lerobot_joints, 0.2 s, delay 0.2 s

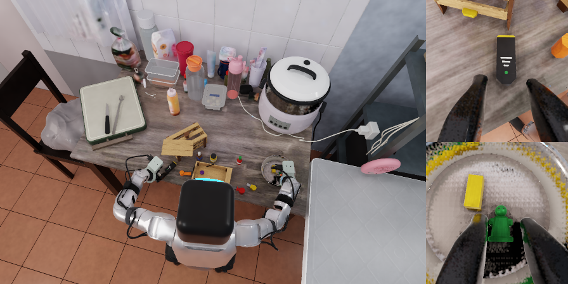R joints -30 -45 -10 37 6 43 36, 346 -348 25, 66 2 -75, 4 -100 2, 31. L joints -29 63 -49 24 -53 6 -31, 327 226 38, 57 -45 -69, -62 -78 -1, 39. Camera -176 -20 1191, 51 1 -86, 6 -100 2
{"right_j1.pos": -29.6, "right_j2.pos": -44.8, "right_j3.pos": -9.6, "right_j4.pos": 37.3, "right_j5.pos": 5.9, "right_j6.pos": 43.4, "right_j7.pos": 35.6, "right_grip.pos": 40, "left_j1.pos": -29.5, "left_j2.pos": 63.1, "left_j3.pos": -49.4, "left_j4.pos": 24.0, "left_j5.pos": -53.1, "left_j6.pos": 5.9, "left_j7.pos": -30.8, "left_grip.pos": 49}

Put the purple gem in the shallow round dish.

{"right_j1.pos": -25.9, "right_j2.pos": -49.7, "right_j3.pos": -11.8, "right_j4.pos": 20.6, "right_j5.pos": 8.0, "right_j6.pos": 58.3, "right_j7.pos": 38.0, "right_grip.pos": 39, "left_j1.pos": -29.5, "left_j2.pos": 63.1, "left_j3.pos": -49.4, "left_j4.pos": 24.0, "left_j5.pos": -53.1, "left_j6.pos": 5.9, "left_j7.pos": -30.8, "left_grip.pos": 51}
